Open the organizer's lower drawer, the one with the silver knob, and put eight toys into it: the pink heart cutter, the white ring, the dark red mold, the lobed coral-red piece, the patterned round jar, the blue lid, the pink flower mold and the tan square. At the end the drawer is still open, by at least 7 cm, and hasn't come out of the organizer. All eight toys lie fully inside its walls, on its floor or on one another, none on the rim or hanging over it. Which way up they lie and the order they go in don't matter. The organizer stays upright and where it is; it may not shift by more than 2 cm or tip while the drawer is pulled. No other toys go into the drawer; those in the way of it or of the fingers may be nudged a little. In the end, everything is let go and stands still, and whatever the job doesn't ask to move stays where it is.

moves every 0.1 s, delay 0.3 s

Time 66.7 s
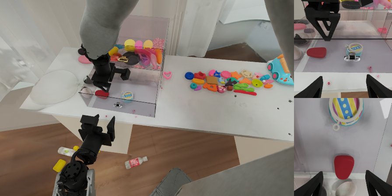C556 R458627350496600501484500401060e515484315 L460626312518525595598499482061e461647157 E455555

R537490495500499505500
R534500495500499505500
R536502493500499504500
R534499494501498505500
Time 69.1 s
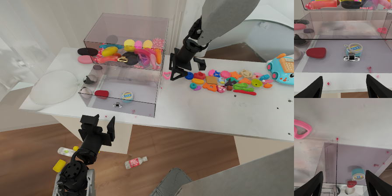C556 R526622362465594502495500400060e580474328 L460626312518525595598499482061e461647157 E455555

R503514533500499502500
R502513532
R502512529500499502500
R503511526
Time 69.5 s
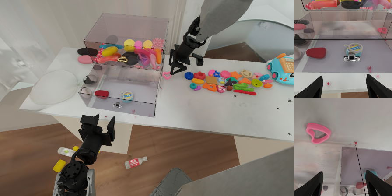C556 R527627376462592502496500400060e583481334 L460626312518525595598499482061e461647157 E455555

R504509517
R502514506
R499517500
R500520498
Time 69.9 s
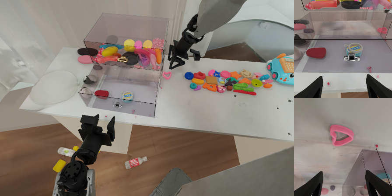C556 R528630387460592502497501400060e583487338 L460626312518525595598499482061e461647157 E455555

R503518499
R503514499e506512506
R502511501e507511505
R500510501
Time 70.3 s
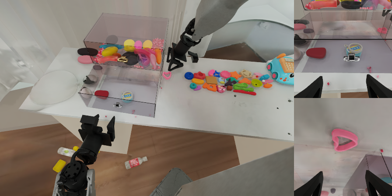C556 R527635386460592501498500400060e582491341 L460626312518525595598499482061e461647157 E455555

R502511501
R501511499
R501508500
R501506500e506506502
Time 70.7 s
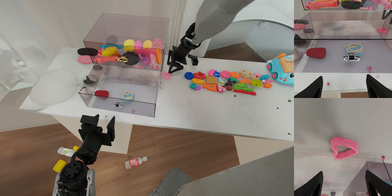C556 R527638386460591501497500400060e584494343 L460626312518525595598499482061e461647157 E455555

R501503501e506505501
R501502501
hold
hold
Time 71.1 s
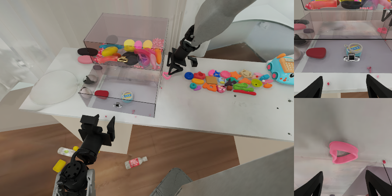C556 R527640386459591500498500400060e584496344 L460626312518525595598499482061e461647157 E455555

hold
R499508501
R497515501
R498521499
R502524497e507522509
R503521497e511521508
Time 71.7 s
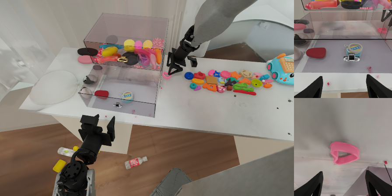C556 R526642387460591502498501400060e585498345 L460626312518525595598499482061e461647157 E455555

R504518499
R502514499
R501510500
R499505500500500501494e506507502
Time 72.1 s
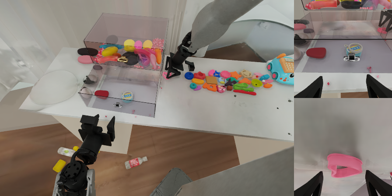C556 R527649386459591501497500400060e586504347 L460626312518525595598499482061e461647157 E455555

R500503500500500501494e507506501
R500503499500500501488
R501503499500500500488
R501502500500500499488
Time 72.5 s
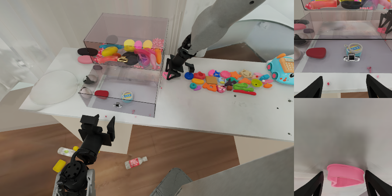C556 R526650386459591501498500400055e587506348 L460626312518525595598499482061e461647157 E455555

R501502499500500500488
R501502499500500500494
R501502499499500500494
R501481500500500500494
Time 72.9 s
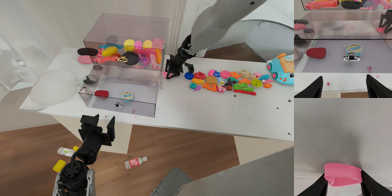C556 R526651386459591501498500400045e587506348 L460626312518525595598499482061e461647157 E455555

R501460500500500500504
R498452491501503500500
R492461486501504501500e515472481
R493467475500505501500e517474480
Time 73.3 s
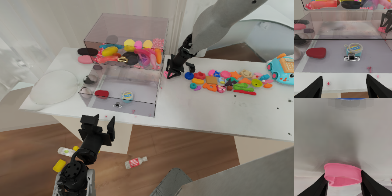C556 R530646386461592501497500400045e589502346 L460626312517525595598499482061e461647157 E455555

R498477480500505501500
R501476475500505501500
R499479480500504501500
R498471478500505501500
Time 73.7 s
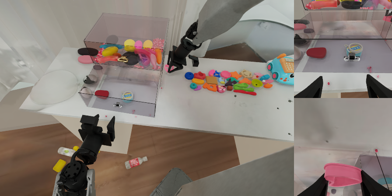C556 R527632379460592504491500400045e594491339 L460626312518525595598499482061e461647157 E455555

R497477481500504501500
R499486491
R499497498
R501502501
